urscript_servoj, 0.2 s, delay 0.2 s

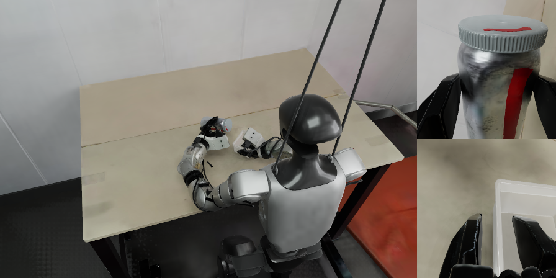R joints -28 -9 34 -20 6 60 7, 309 41 41, 64 54 -55, 71 -68 16, 25. L joints -29 31 6 30 35 -51 -23, 380 115 117, 73 -68 -2, -28 -26 -92, 54. Camera -409 336 944, 65 -15 -74, -22 -97 0
servoj([-0.4928, -0.1645, 0.5855, -0.3431, 0.1007, 1.0484, 0.1163]) # right
rq_move(180) # right
servoj([-0.5054, 0.5360, 0.0984, 0.5188, 0.6050, -0.8945, -0.3933]) # left
rq_move(93) # left

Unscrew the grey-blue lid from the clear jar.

servoj([-0.5086, -0.1629, 0.5751, -0.3856, 0.1070, 1.0993, 0.1198]) # right
rq_move(177) # right
servoj([-0.5043, 0.5357, 0.0984, 0.5186, 0.6049, -0.8937, -0.3933]) # left
rq_move(217) # left
